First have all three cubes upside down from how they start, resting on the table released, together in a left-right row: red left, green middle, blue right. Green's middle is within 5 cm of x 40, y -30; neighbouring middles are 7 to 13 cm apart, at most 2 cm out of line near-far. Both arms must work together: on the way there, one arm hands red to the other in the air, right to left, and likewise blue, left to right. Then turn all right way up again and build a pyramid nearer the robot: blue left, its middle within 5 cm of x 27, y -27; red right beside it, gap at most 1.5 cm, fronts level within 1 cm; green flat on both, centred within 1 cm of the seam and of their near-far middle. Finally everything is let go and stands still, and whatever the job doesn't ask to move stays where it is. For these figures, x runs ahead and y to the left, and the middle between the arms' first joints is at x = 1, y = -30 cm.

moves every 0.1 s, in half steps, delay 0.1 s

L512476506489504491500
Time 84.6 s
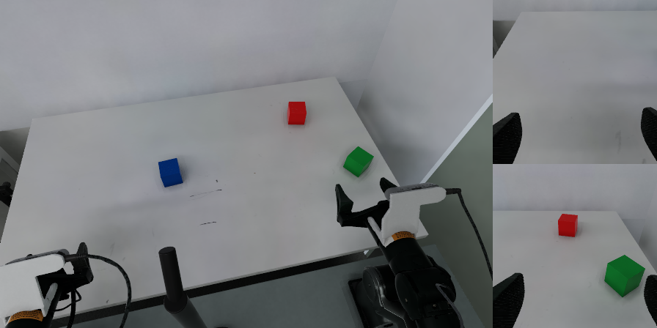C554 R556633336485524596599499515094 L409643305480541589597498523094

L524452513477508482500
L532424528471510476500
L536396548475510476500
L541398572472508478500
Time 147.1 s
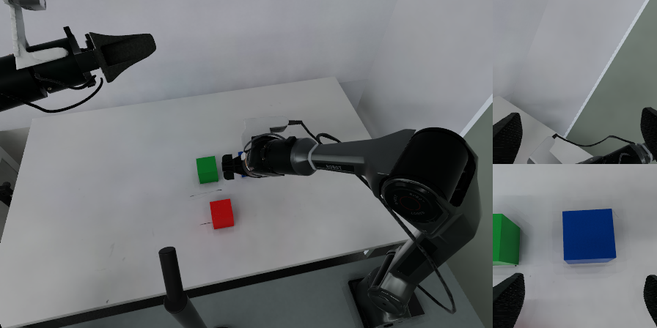C554 R501652362489584553599504515093 L465559347587503548544452424094

R513494518511490492500
R513492518511490492500
R510492517511492495500
R508492514509492496500
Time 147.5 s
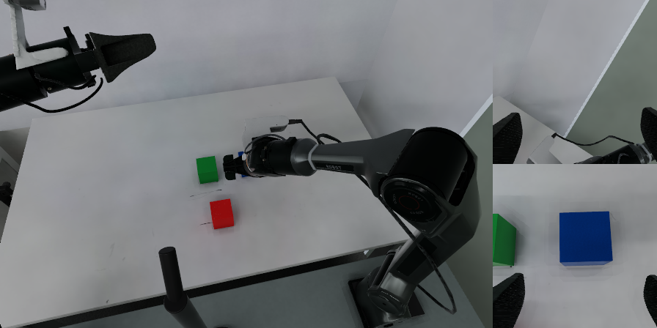C554 R502653363489584554599501517093 L465559347587503548544452424094

R504492509508494497500
R502492506504496499500
R500492503
R500496500
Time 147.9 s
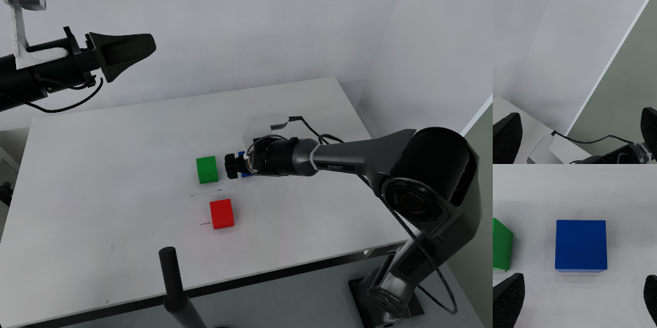C554 R502652365489582556598500519093 L465559347587503548544452424094

hold
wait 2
R496524518
R491548536
R490546531
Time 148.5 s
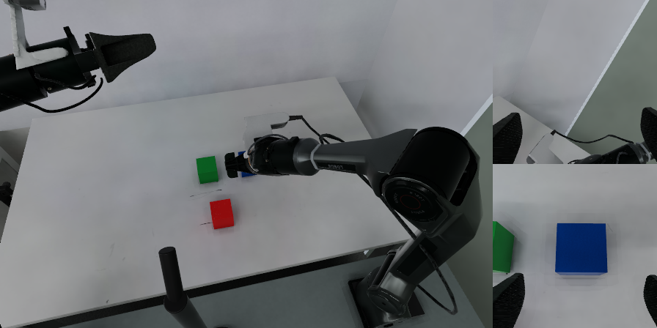C554 R502654367488582556598500520093 L465559347587503548544452424094

R488548535500500500477
R485548540503498500477
R486546542503500500488
R488538538
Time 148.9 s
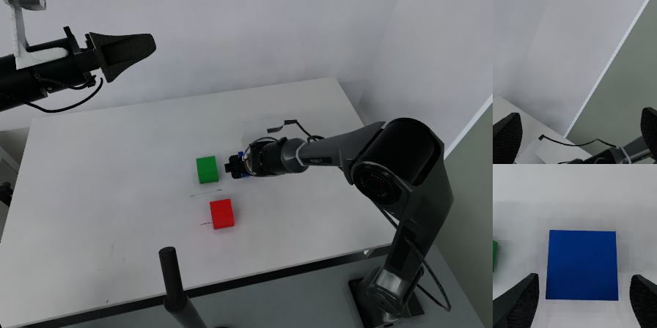C554 R501664372488582556598499521071 L465559347587503548544452424094

R490520527501502502460
R494508519501502502460
R496498512501502502460
R497496510501504502460
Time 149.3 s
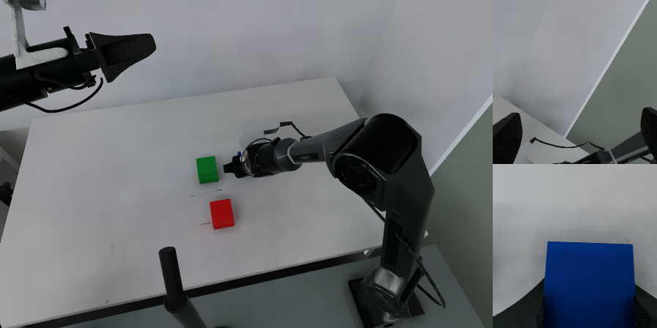C554 R500667374487582556597500523047 L465559347587503548544452424094

R497478507499504506460
R496458505495504511460
R494430502491506519490
R488408501489506525490
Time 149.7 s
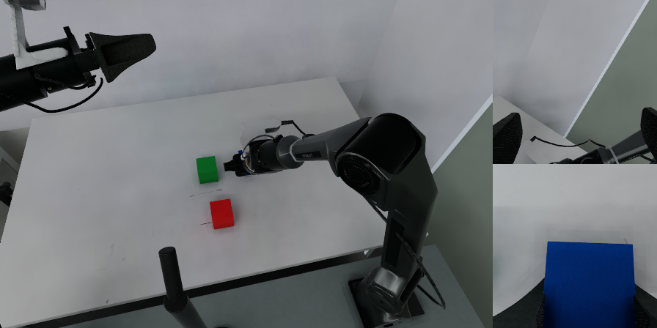C554 R500664374485583553598504521047 L465559347587503548544452424094

R484396494486506532490
R480392489484506536490
R472388485480506541490
R468382483479506547490
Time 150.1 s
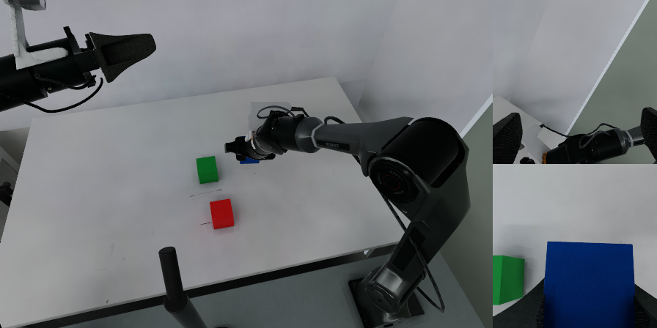C554 R500649373475585546597520515047 L465559347587503548544452424094

R464382484477506551490
R461382483478506552490
R460382485479506554490
R458382483479506554490
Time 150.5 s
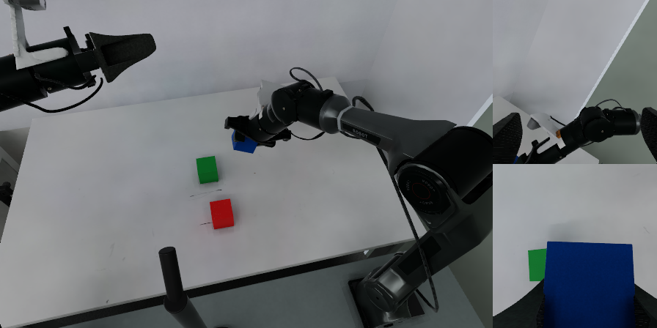C554 R497633369458584535590543506047 L465559347587503548544452424094

R458384483478506555490
R457384484478508555490
R457384484477508558490
R456382482477508558490
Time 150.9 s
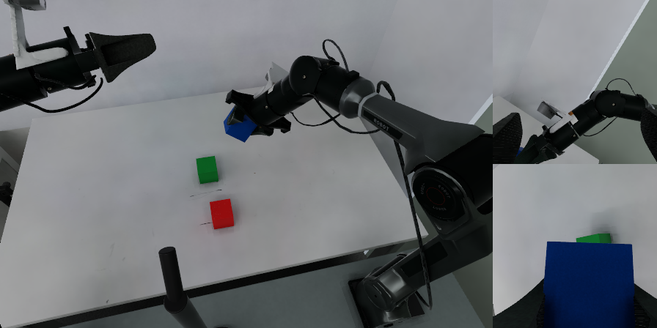C554 R493618366441576527578563494047 L465559347587503548544452424094

R457380481477508558490
R456380480476508559490
R456378480474508560490
R456378480473508563490
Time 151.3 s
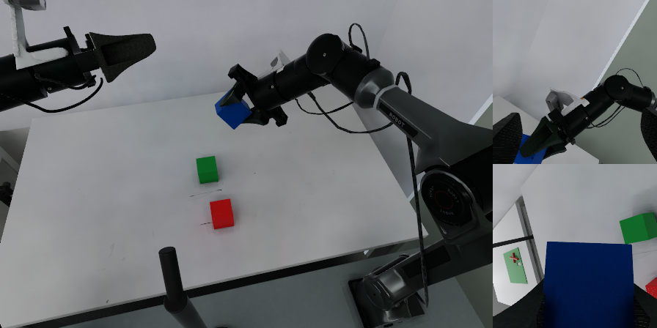C554 R490605363426563521561577482047 L465559347587503548544452424094

R458376478473508563490
R461374479473508563490
R461372479472508564490
R462370478472508564490
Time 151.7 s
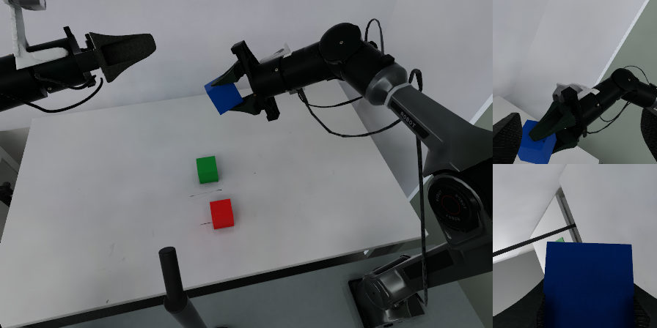C554 R486592361414547519540586469047 L465559347587503548544452424094

R465370478470506565490
R466368480470506565490
R468370483470508565490
R470370482471508567490
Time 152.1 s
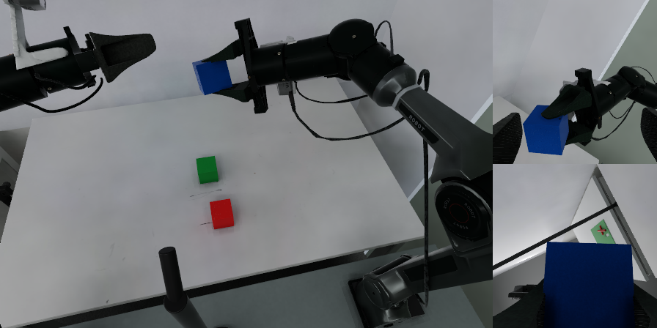C554 R482578358406527520516588455047 L465559347587503548544452424094

R472372481470506565490
R476378480469504564490
R482408486476502549490
R489436491484500536490
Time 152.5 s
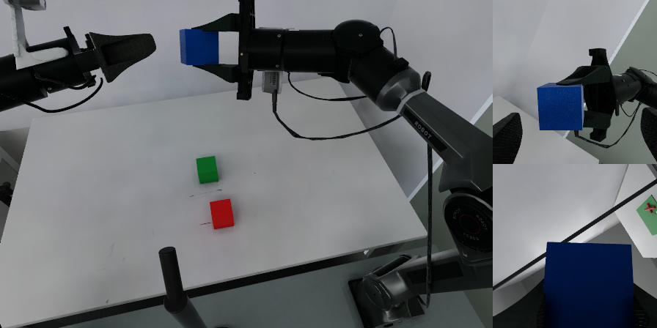C554 R479565356403506523492584446047 L465559347587503548544452424094

R493456493489498525490
R493462493491496521490
R494462492492496520490
R493462490492494520490
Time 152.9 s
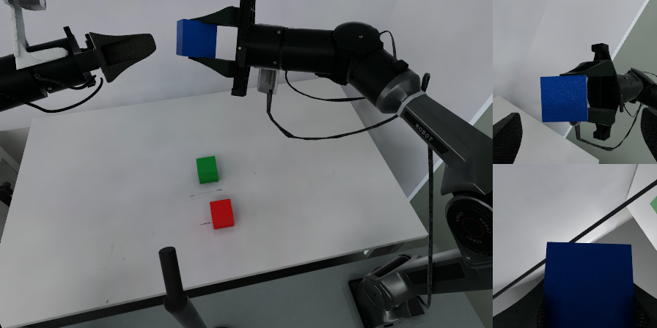C554 R479563357403504524489582444047 L465559347587503548544452424094

R495466493494496519490
R497472495496496515490
R499478498497498510490
R497486500499498506490
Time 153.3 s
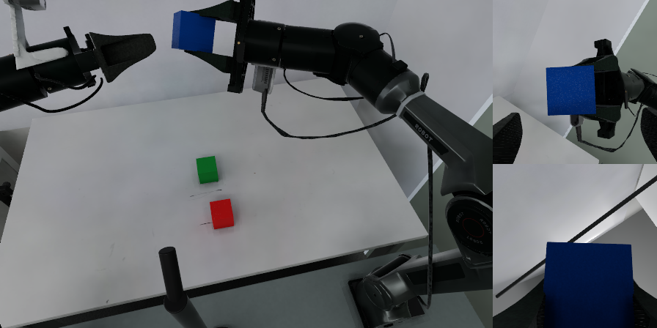C554 R478560356403498523484580442047 L465559347587503548544452424094

R497492500
R497496500
hold
hold
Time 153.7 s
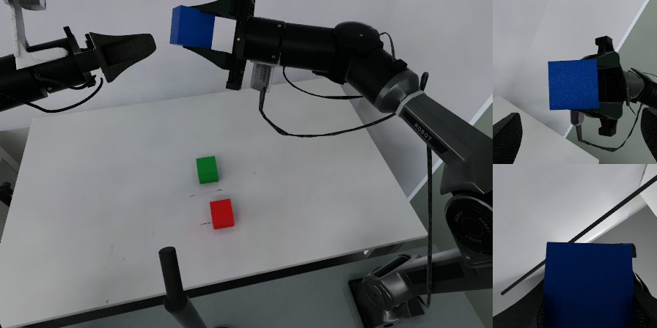C554 R478559356403497523483580442047 L465559347587503548544452424094

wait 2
L524498517
L549498534
L545498532
L547496538501496502477
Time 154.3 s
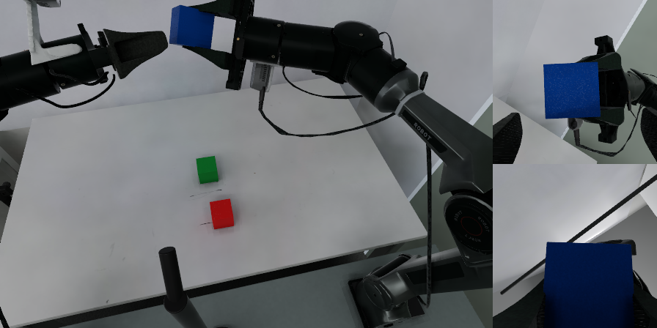C554 R478559356403496523484580442047 L471560351588503547543451424094

L555494539501498502477
L556492534503498500489
L547492528
L527492518504498502460
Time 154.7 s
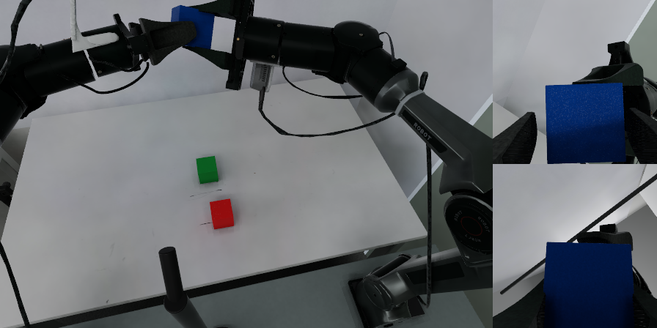C554 R478559356403496523484580442047 L480561358588503548543450425071

L513488505504498502460
L505486497504498502460
R501498494 L500490497504498502460
R504498495500500500540 L500490497502498503460
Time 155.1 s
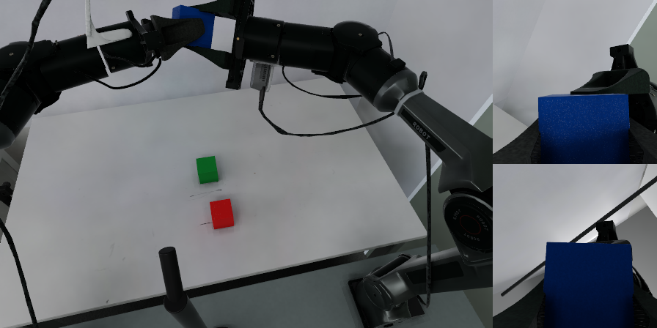C554 R478559357403497523483580442047 L481561358588503547542451424047

R505498494500500500540 L500490497502498503460
R514500492500500500540 L471494491502498506490
R524502495500500500521 L442496480503498508490
R523508498499502498506 L439494477503498508490
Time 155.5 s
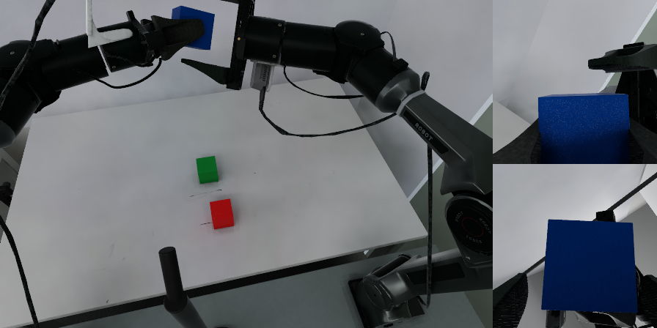C554 R479558354402496521484580443093 L478562360587505549545451425047

R527512503 L454522474502500516490
R528514505 L471554476499502526490
R527514508 L478572479498504531490
R527514508 L483582483497506534490
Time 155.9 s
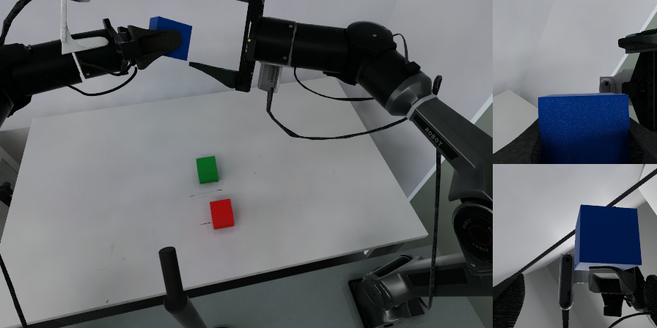C554 R482558353402495521484581443093 L471568357586516549550455426047

R527516508496504498500 L487584482497506534490
R526516509496504498500 L493582483498506531490
R525518507496504498500 L494584482499508533490
R525518507496504498500 L496584481499510533490
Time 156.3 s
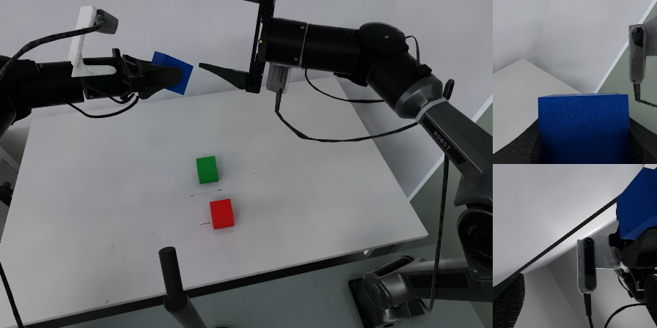C554 R486558352402495521484581443093 L469582356583532546556463426047

R523518508496504498500 L499584481499510533490
R523516511494504499500 L501586480498512531490
R523516511494504499500 L501590480499512533490
R523518511493504497500 L501588480498512531490
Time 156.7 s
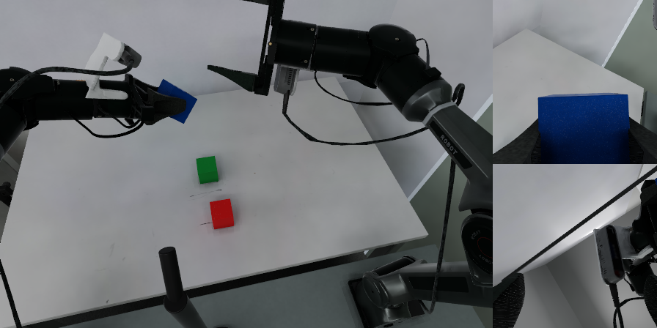C554 R489558351402495520484581443093 L470595352579547540556471422047

R523518511493506497500 L499592481498514531490
R523518511493506497500 L496594481499514533490
R521518512492504499500 L494588482499514530490
R519518513492504499500 L493588480500514532490
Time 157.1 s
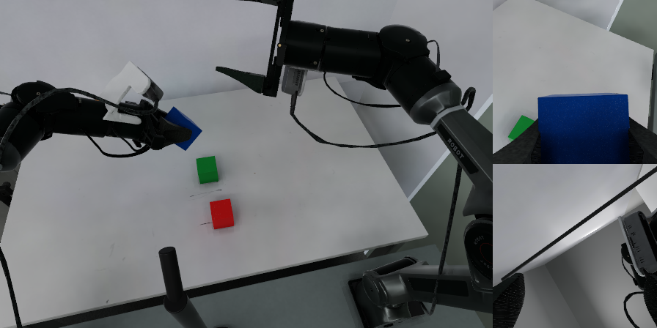C554 R492558350402496520485582444093 L470609349573560532553479418047

R519520513492504499500 L494590477500516532490
R518520514492506499500 L493584480502516530490
R518518514490506500500 L493586476502518530490
R518518514491504501500 L491590474502520533490
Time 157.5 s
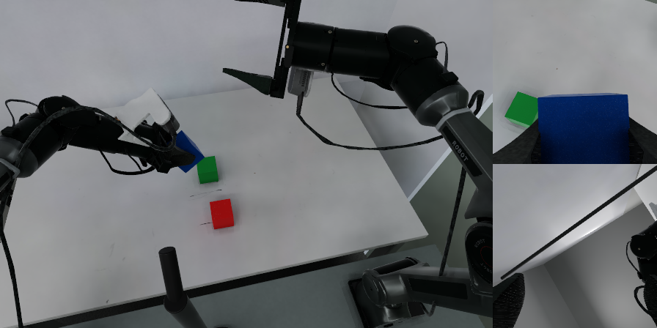C554 R494558350402496520485582445093 L470622346566570526548487413047

R516518516491504501500 L491582474502520530490
R512518516490504500500 L489584474502522530490
R507516517493506500500 L488588472502524530490
R507514517491506501500 L489582474502522528490
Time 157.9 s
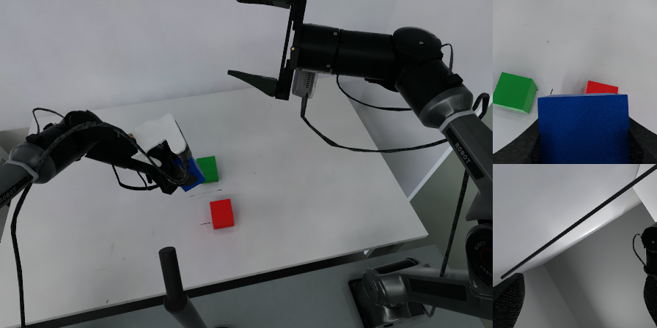C554 R495558349402496520486582444093 L470634342558579519539494408047

R506516518491506501500 L489586471504522527490
R505516521491506501500 L489588471504524527490
R504512519493504500500 L488588472504524527490
R504508517496504501500 L487566478503518522490
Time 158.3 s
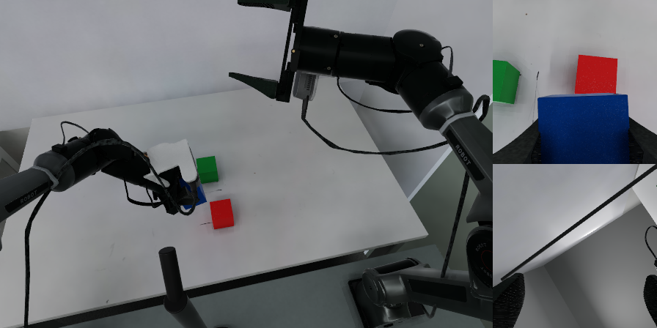C554 R496559350402497521485581443093 L470647338550585514529499404047

R502506513 L488556484503512518490
R501504509 L491550487502510513490
R499502506 L491550487501510512490
L491546487503508510490
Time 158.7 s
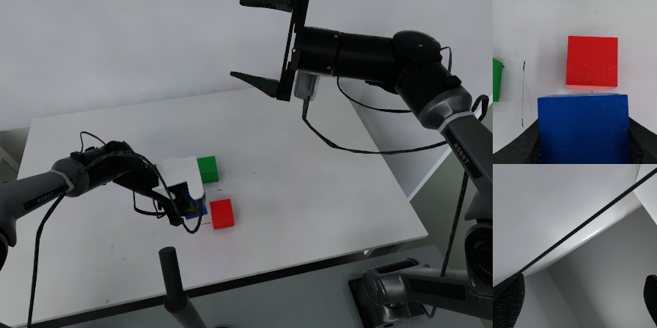C554 R496560351403497522485580442093 L470655336546588513525501403047

L491538487501506509490
L492532489500506507490
L492528489500506507490
L491526487500508507490
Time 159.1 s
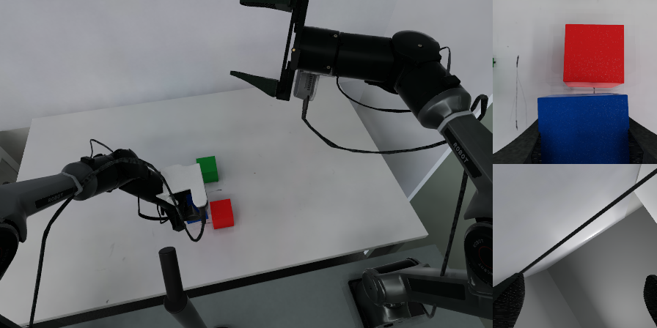C554 R496560351403497523484580442093 L470659337545588514525502403047

L491526487500508507490
L491526487500508507490
L491522487500506507490
L491514487500506507490
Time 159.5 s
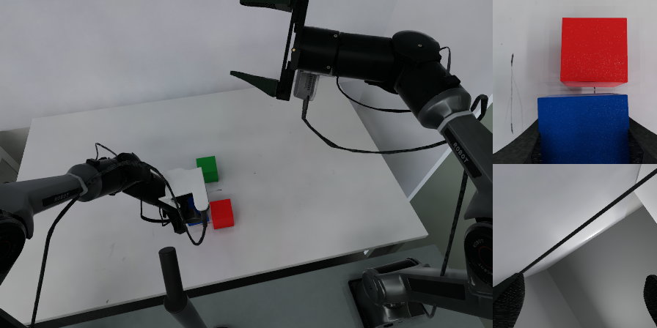C554 R496560351403497523484580442093 L470662336544589514524503403047

L490510485499506506490
L488508486499506506490
L488508486499506506490
L488508486499506506490
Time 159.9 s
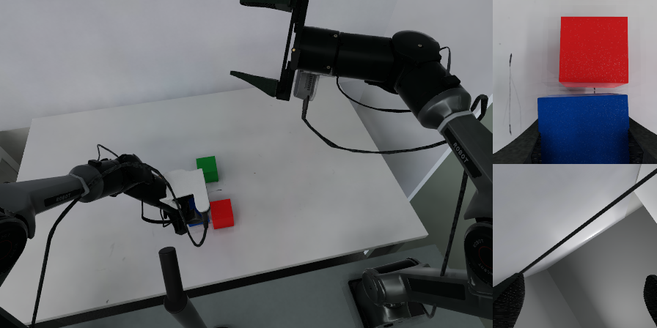C554 R496560351403497523484580442093 L471662336544589513524503403047

L490506490499506506490
L493504493501504504490
L495500496
hold
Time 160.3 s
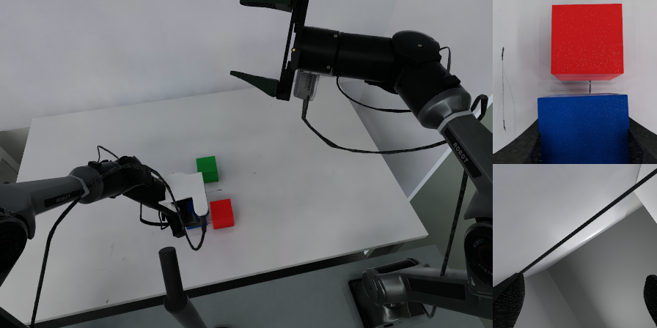C554 R496560351403497523484580442093 L469664335542590512522503402047

hold
hold
hold
hold
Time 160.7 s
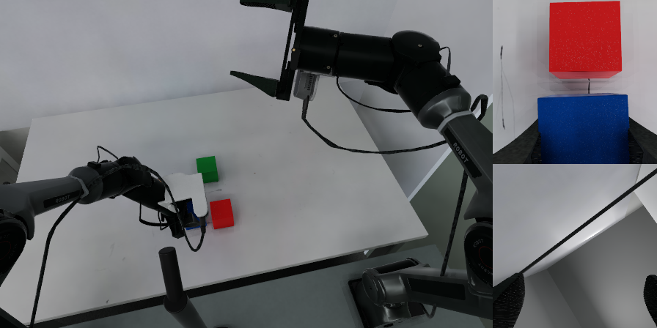C554 R496560351403497523484580442093 L469663335542590512521504402047

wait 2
L507508500497502500490
L514516502496504501490
L520522503494506502490
L523526505494506502490
L518520504496504501490
L510514503
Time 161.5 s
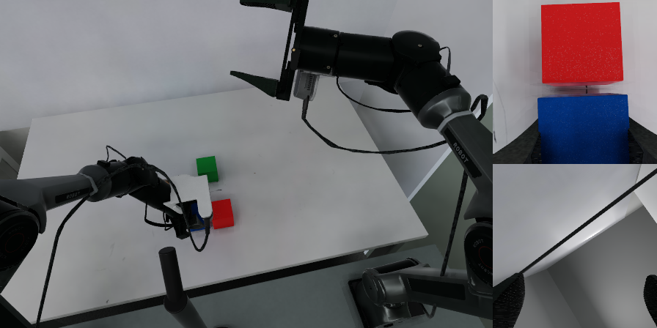C554 R496560351403497523484580442093 L472667335541591508518501402047

L505508504498502501540
L506506505500500500540
L492474503500500500540
L477444499500500500520
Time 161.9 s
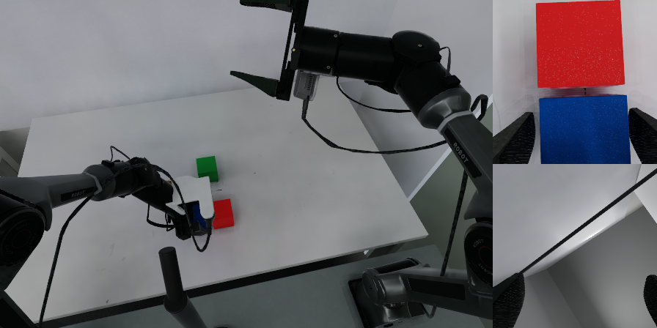C554 R496560351403497523484580442093 L472667334541591507517500402089

L473412514499500498505
L476396532499500496500
L482400557500498497500
L483408573502496499500
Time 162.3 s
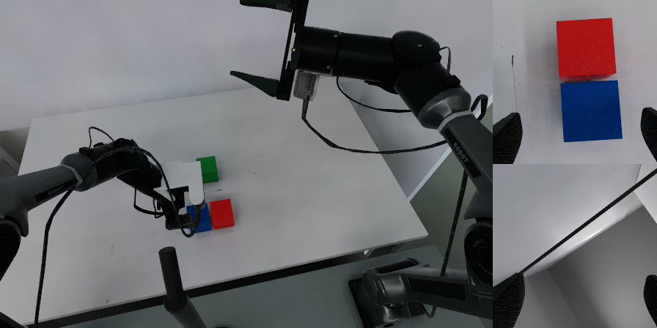C554 R496560351403497523484580442093 L468652339542590507515501401094

L485430582502494499500
L486452584500494500500
L489470574500494500500
L491486577500494500500
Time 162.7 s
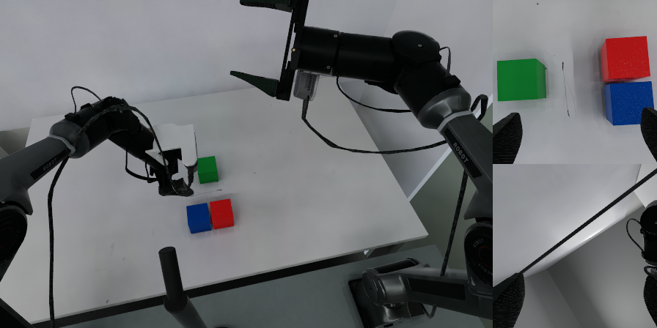C554 R496560351403497523484580442093 L466642352542590509516503401094

L494494578499492498500
L494500575499492498500
L497498554500494497500
L501508536
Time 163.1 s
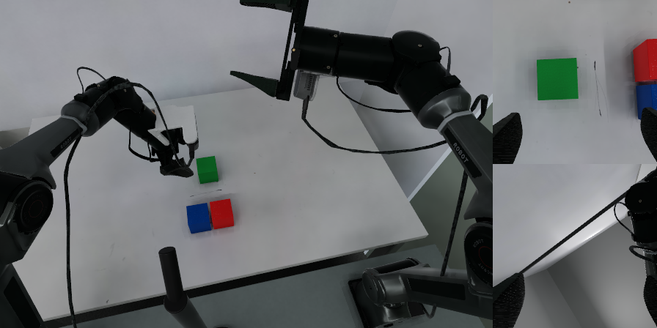C554 R496560351403497523484580442093 L465643363541591509518502402094

L505516524500496497500
L508518521
L509516520500498497500
L511508522
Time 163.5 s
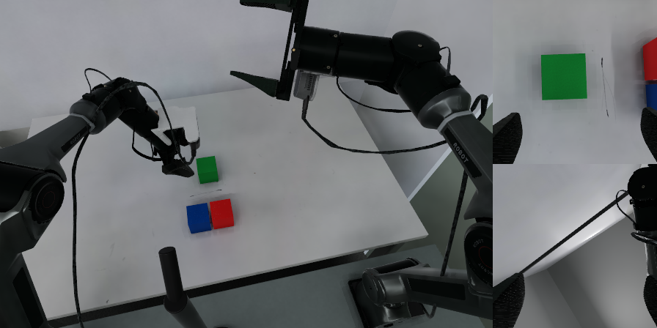C554 R496560351403497523484580442093 L464648364540591506518498402094

L511504522505498497500
L511502519505498497500
L511502519505498497500
L511502519505498497500
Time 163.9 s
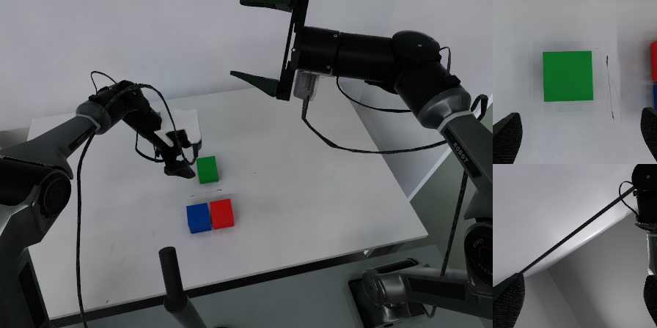C554 R496560351403497523484580442093 L465651365540592505519497402094

L510496517507498495500
L510490515507498495500
L509486513507498495500
L510486510507498495500
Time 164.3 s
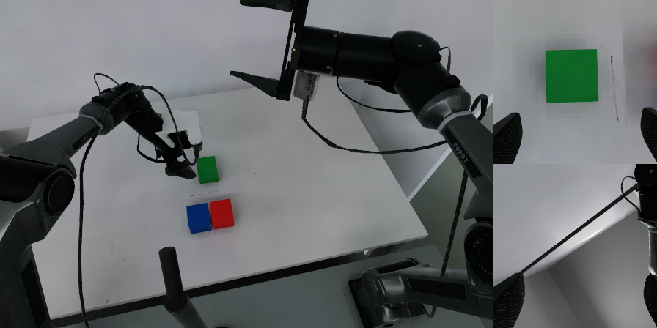C554 R496560351403497523484580442093 L465652366539592505519497402094

L510486510507498495500
L510486510507498495500
L509486509
L506488505
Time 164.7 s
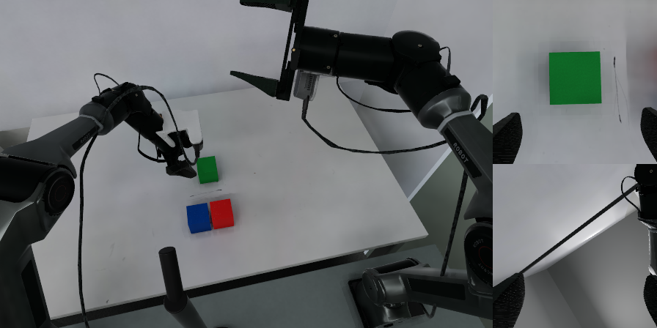C554 R496560351403497523484580442093 L465652367540591506519498402094

L505490504
L502492503
L501492502
L501494502
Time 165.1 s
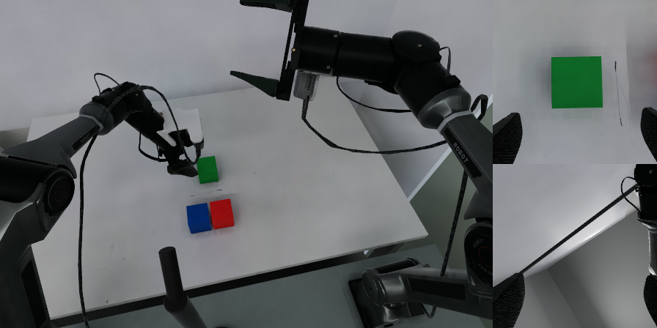C554 R496560351403497523484580442093 L466651367541591507519499402094

hold
hold
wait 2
L512528504
L526554509
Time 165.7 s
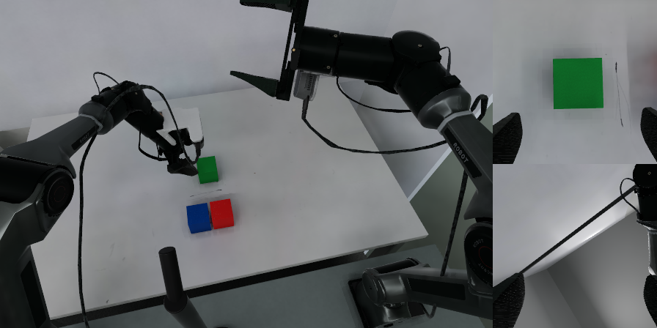C554 R496560351403497523484580442093 L466651368541591508519500402094

L523552505
L524566503496502501477
L526574501496502501477
L524572503498502501489
